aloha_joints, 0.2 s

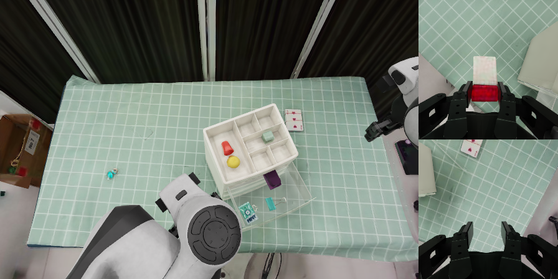R joints 70 -35 -79 -125 -37 113 -60, 490 -410 272, 0 0 -100, 41 -91 0, 41. L joints -8 -37 -38 -163 -10 133 -121, 282 48 215, 19 17 -97, 67 -74 0, 35. Camera 202 -8 875, 39 3 -92, 5 -100 -2
[-0.147, -0.650, -0.669, -2.838, -0.172, 2.327, -2.120, 0.41, 1.215, -0.607, -1.384, -2.179, -0.651, 1.967, -1.049, 0.48]

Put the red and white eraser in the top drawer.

[-0.152, -0.664, -0.707, -2.817, -0.201, 2.302, -2.116, 0.00, 1.215, -0.607, -1.384, -2.179, -0.651, 1.967, -1.049, 0.48]
